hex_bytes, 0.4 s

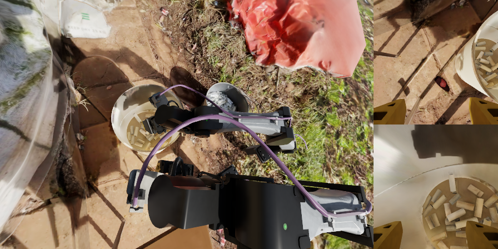R -2 562 182, -60 73 31, 71 31 63, 53. L 22 388 -39, -48 88 5, 10 0 99, 53. Camera 930, 23 93 28, 97 -24 0

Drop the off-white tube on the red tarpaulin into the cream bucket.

8978E83E17C87F28546A68008008008008008006A1
